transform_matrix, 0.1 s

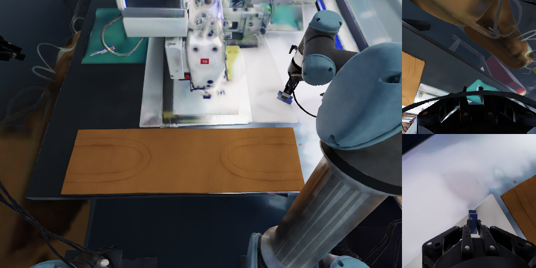R 600 -336 49, 0 1 -100, -85 53 0, 21. L 671 599 188, 33 -47 -82, 82 58 0, 36. Camera 69 0 753, 46 -1 -89, -1 -100 1
right matrix: -0.529 -0.848 0.004 0.600 -0.848 0.529 0.007 -0.336 -0.008 0.000 -1.000 0.049; gripper: 0.021
left matrix: -0.471 0.818 0.330 0.671 0.666 0.575 -0.474 0.599 -0.578 -0.003 -0.816 0.188; gripper: 0.036

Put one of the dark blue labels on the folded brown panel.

right matrix: -0.528 -0.849 0.005 0.600 -0.849 0.528 0.007 -0.335 -0.008 0.000 -1.000 0.052; gripper: 0.017
left matrix: -0.471 0.818 0.331 0.671 0.666 0.576 -0.474 0.599 -0.578 -0.003 -0.816 0.188
